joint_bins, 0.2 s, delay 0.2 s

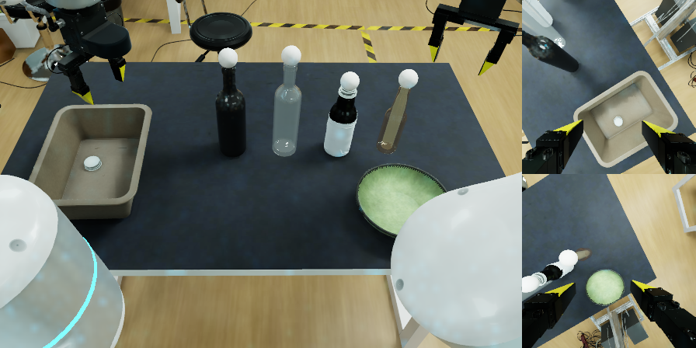R joints -130 79 -10 94 -49 14 124, 746 -374 301, 0 0 -100, -50 -86 0, 81. L joints 84 76 -17 102 95 -21 7, 735 312 252, 0 0 -100, -86 51 0, 81. Camera 44 17 789, 66 -2 -75, -1 -100 1

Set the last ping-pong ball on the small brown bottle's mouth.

128 128 128 128 128 128 128 254 128 128 128 128 128 128 128 255
